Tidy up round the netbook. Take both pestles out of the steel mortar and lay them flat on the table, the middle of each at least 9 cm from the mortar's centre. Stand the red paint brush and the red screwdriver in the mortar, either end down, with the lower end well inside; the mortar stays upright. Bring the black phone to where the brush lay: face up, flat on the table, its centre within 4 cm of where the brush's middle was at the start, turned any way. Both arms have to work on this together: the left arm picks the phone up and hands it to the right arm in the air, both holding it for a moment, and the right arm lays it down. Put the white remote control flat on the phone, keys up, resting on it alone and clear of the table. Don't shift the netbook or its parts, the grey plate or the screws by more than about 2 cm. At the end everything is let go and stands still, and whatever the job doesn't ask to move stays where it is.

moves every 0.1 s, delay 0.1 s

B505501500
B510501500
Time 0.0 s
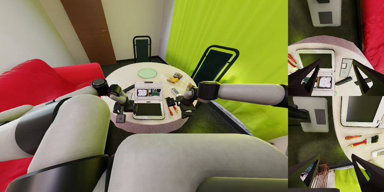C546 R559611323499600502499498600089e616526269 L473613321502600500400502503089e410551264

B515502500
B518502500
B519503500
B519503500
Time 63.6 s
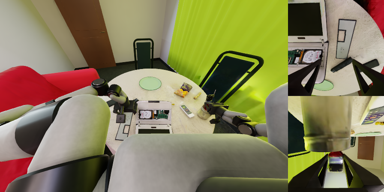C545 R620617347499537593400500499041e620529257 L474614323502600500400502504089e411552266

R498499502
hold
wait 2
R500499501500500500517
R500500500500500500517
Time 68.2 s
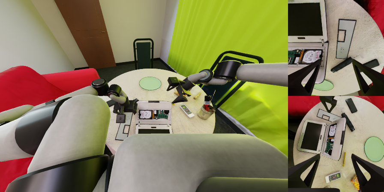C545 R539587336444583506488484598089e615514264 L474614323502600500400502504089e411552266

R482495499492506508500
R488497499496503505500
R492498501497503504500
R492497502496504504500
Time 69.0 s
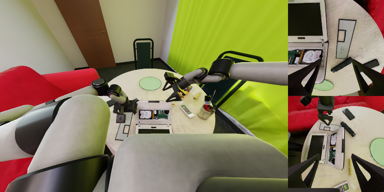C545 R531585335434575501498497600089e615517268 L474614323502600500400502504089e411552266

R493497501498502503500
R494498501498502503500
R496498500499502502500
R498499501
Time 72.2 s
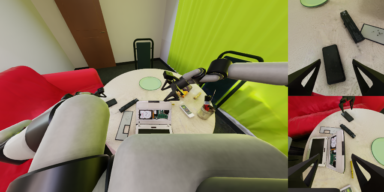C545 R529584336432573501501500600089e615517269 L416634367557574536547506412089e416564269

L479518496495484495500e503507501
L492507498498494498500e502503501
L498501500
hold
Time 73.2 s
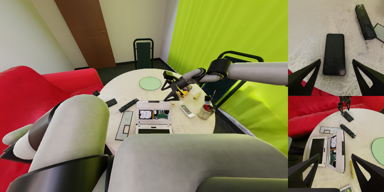C545 R529584336432573501501500600089e615517269 L411640366555573541560499420089e418568270

L501503502
L501503502
L500503502
L501503503
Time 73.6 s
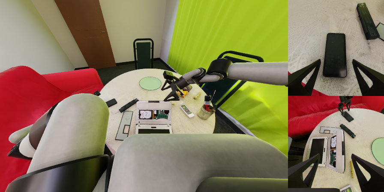C545 R529584336432573501501500600089e615517269 L411642367555573541560499420089e419569272

L501503503
L501503503
L501503502
L501502502
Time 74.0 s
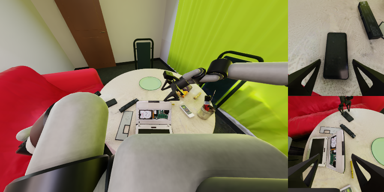C545 R529584336432573501501500600089e615517269 L411644368555573541560499420089e421570273

L501503501
L500503501
L501504500
L501503500
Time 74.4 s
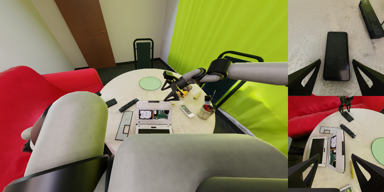C545 R529584336432573501501500600089e615517269 L411645368555573541560499420089e422571275

L500504500
L500504500
L501504500
L502503500
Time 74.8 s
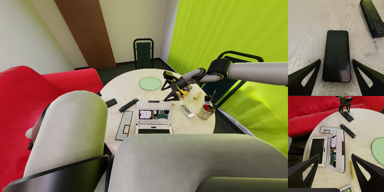C545 R529584336432573501501500600089e615517269 L411647368555573541560500420089e423572276

L500504500
L500504500
L501504500
L502503500
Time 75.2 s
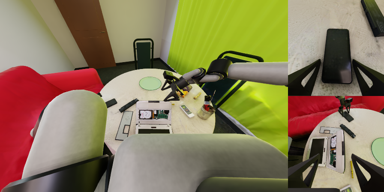C545 R529584336432573501501500600089e615517269 L410649369555573541560500420089e425572278

L502505500
L502505499
L500500500500500500500
L500500500
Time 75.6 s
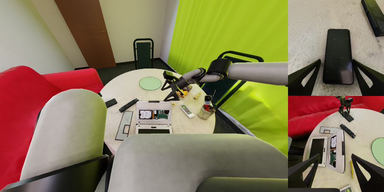C545 R529584336432573501501500600089e615517269 L410649369555573541560500420089e426573279

hold
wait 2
L500500499
L500500499499500500460
L501500500500500500460
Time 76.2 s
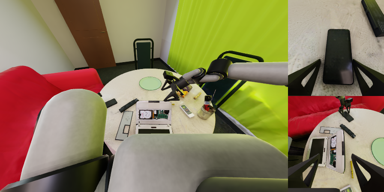C545 R529584336432573501501500600089e615517269 L410649369555573541560500420077e425573279

L500499500500500500460
L501499500500500500460
L500499500500500500460
L500489500
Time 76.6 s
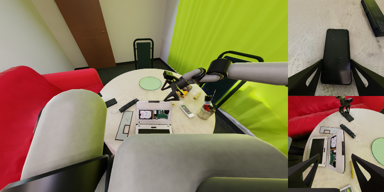C545 R529584336432573501501500600089e615517269 L411649369555573542560500420077e425572278

L500480500
L497463501
L494453501
L494445500
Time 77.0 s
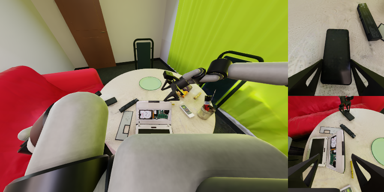C545 R529584336432573501501500600089e615517269 L412638369556572541560499420077e419567272

L495445499
L496466499
L496487500
hold
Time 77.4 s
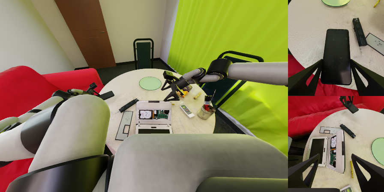C545 R529584336432573501501500600089e615517269 L410623369555573541560501420077e413558267

hold
L499498501
L499497502
L500497502
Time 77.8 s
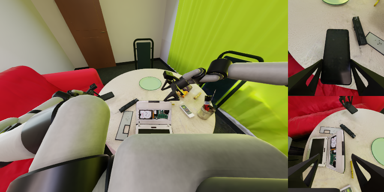C545 R529584336432573501501500600089e615517269 L411625368555573541560500420077e413558267

L500497502
L499497501
L499497501
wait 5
L506498502500501500490e500499501
L522493508501504500490e500495504
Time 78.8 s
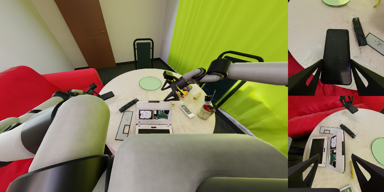C545 R529584336432573501501500600089e615517269 L411624369555573541560500420077e413557268

L547485514501509499490e501489508
L572475517503513499490e501484510
L588467516504515499490e501480511
L598464506503518499490e502475512
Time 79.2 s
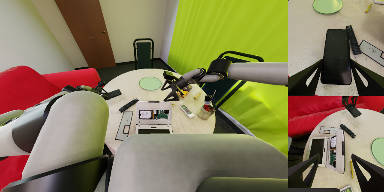C545 R529584336432573501501500600089e615517269 L436617373562571533547500412077e414552271

L601463493502519500490e503472511
L603462479502519501490e503470509
L600463465502518501490e503469506
L590468454501517501490e504470503
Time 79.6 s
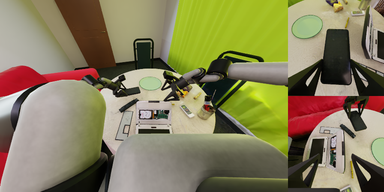C545 R529584336432573501501500600089e615517269 L478604364569571516522501403077e415542275

L575474447500516502490e504472501
L562478446500514502490e504474499
L548481450500511501490e503478498
L532487461500508501490e502483497
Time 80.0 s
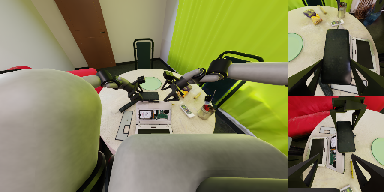C545 R529584336432573501501500600089e615517269 L504596341569572501503499400077e416533275

L518493475500505501490e501490498
L506497490e500496499
L501499497
hold
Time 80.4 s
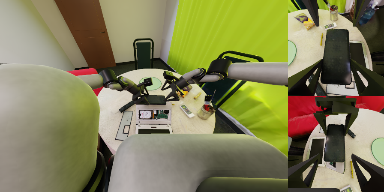C545 R529584336432573501501500600089e615517269 L508594336569573498498499400077e417529275

L501501498
L501501498
L501500498
hold
hold
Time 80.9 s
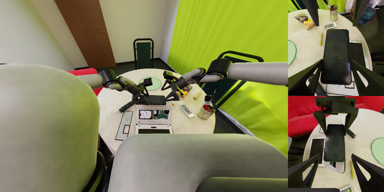C545 R529584336432573501501500600089e615518269 L508594335569573498498499400077e417529275

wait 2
R493507499
R487512498
R484515496
R491509498
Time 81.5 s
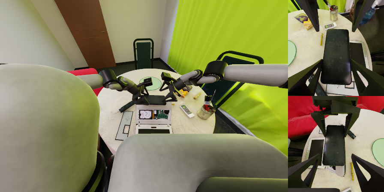C545 R525587335431573501501500600089e614519271 L508594335569573498498499400077e417529275

R494508499
R496509500
R495510499
R497509500
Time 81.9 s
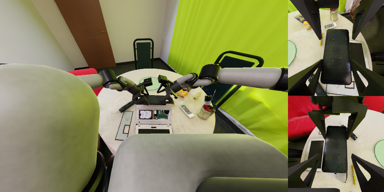C545 R522590335431572501501500600089e613522274 L508594335569573498498499400077e417529275

R498507501
R499507500
R499507500
R500507501
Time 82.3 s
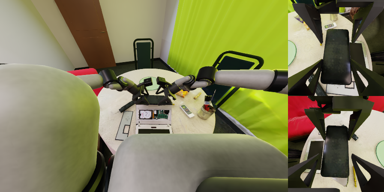C545 R521592335431572501501500600089e613523275 L508594335569573498498499400077e417529275

R500507501
R500505501500500500460
R501503500500500500460
R502501501500500500460
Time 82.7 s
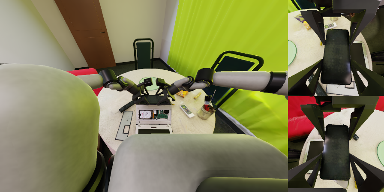C545 R521594335431572500501500600077e613524276 L508594335569573498498499400077e417529275

R502501501500501499460
R502501501500500499460
R502501501
hold
hold
hold
R501501501
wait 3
L500500500500500500514
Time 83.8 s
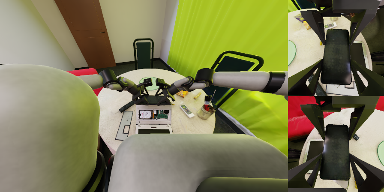C545 R521594335431573500500500600077e613524276 L508594335569573498499499400077e417529275

L501500500500500500514
L500500500500500500513
R496496498
R497497498
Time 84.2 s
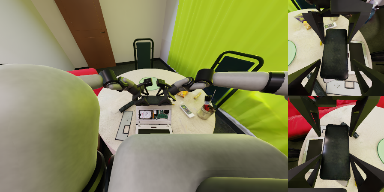C545 R522595335433574501502500600077e613524276 L508594335569573498498499400089e417529275

R497497498
R496497498
R497497499 L493490500
R499498500 L485480500
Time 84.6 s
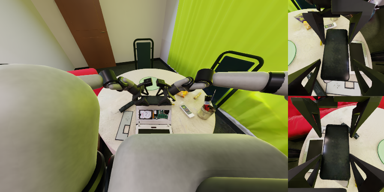C545 R522595335432574500501500600077e613524276 L508594335569573498498499400089e416527273

L479470501
L478466502
L478464500
L477463500
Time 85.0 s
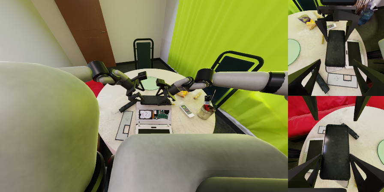C545 R521595335432573501501500600077e613524276 L499581336569573498499499400089e415520267

L486477500
L495492501
hold
L501500499
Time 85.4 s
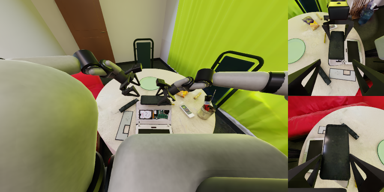C545 R521595335432573501501500600077e613524275 L496575336568573499499500400089e415515263

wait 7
R512505492500504500490
R523510484500507500490
R533516480499509500490
R525513489499507499490
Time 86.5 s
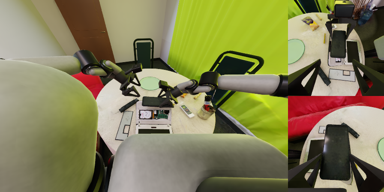C545 R526596331431572504506500600077e615522271 L496575336568573499499500400089e415515263

R524511489500507499490
R526511485501507499490
R533516480500509499490
R526513488500507498490
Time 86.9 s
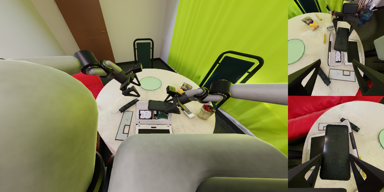C545 R537601324432572511517500599077e617519260 L496575336568573499499500400089e415515263

R523510487500506499490
R525511484501507500490
R532516480499509499490
R525513487499507498490
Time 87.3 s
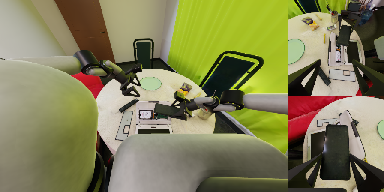C545 R546606317433572517526501597077e618515252 L496575336568573499499500400089e415515263

R523510488500506499490
R527511484501507499490
R534517478499509498490
R525512486499507498490
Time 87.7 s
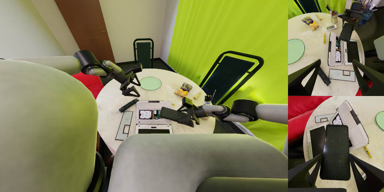C545 R554609311434572523534501594077e617512245 L496575336568573499499500400089e415515263

R525512488500506499490
R528513484501507499490
R535519477499509498490
R525513485498507498490
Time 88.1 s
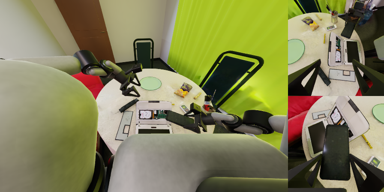C545 R563613305437572529542500591077e616510241 L496575336568573499499500400089e415515263

R523515491499506499490
R525521491500507499490
R529526487499507499490
R523530491498506499490
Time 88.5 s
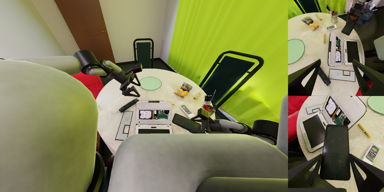C545 R574620302441573535551500586077e617512242 L496575336568573499499500400089e415515263

R517532500499505500490
R514534504500504500490
R513535504500504500490
R510533503499503500490
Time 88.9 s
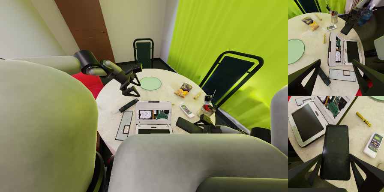C545 R580632303444573539556499583077e619519248 L496575336568573499499500400089e415515263

R506528503499502501490
R505519502
R503516500
R502515499
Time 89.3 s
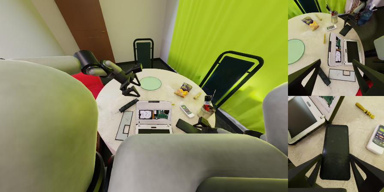C545 R582641305443572540558500582077e620527253 L496575336568573499499500400089e415515263

R501515500
R501512499
R501509499
R502508499500501499490
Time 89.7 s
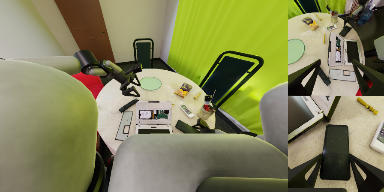C545 R582645305443572540558501582077e621531255 L496575336568573499499500400089e415515263

R502508499
R501508499
R501508499
R501507499
